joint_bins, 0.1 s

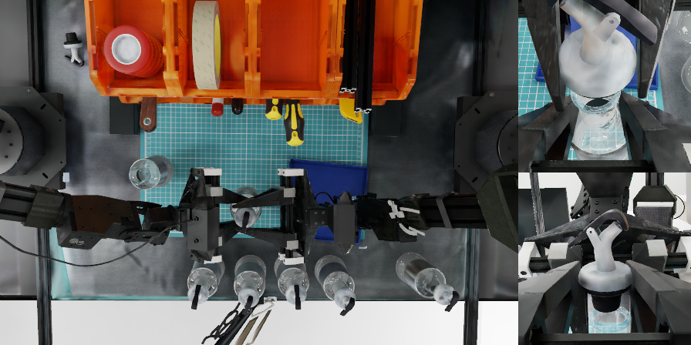R joints 21 26 39 21 -79 -8, -117 25 184, -1 97 22, 100 2 -2, 31. L joints -23 6 41 122 23 -136, -115 23 126, 1 -85 -53, -100 0 -1, 26. Camera -1 4 866, -7 0 -100, 1 -100 0

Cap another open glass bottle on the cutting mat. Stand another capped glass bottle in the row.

128 131 127 128 126 129 91 128 128 128 128 128 128 59
